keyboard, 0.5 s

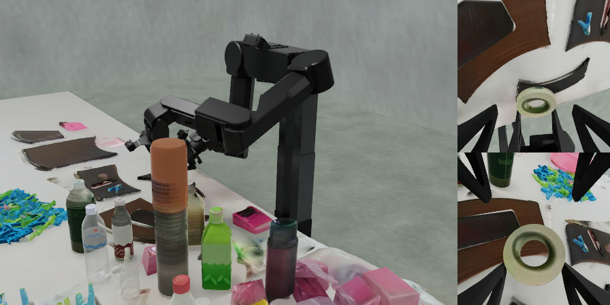R -198 642 1630, -78 52 -35, -55 -31 77, 62. L -241 594 1574, -8 92 37, -51 -36 78, 85. Base. Camera 800, 0 34 94, 100 0 0

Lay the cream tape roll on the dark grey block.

R> a51 f16 w48 k2 e1 l2 x11 L> d2 r40 s18 j1
